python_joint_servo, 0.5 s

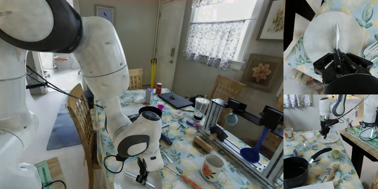R joints -29 12 9 -152 -8 165 55, 396 -128 25, -1 0 -100, 91 40 0, 9. Camera 87 -411 626, 62 68 -40, 76 -65 7
arm.servo_j([-0.511, 0.218, 0.165, -2.660, -0.148, 2.877, 0.965])
arm.gripper.move(0.009)

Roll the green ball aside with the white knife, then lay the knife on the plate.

arm.servo_j([-0.513, 0.218, 0.166, -2.663, -0.152, 2.880, 0.965])
arm.gripper.move(0.049)
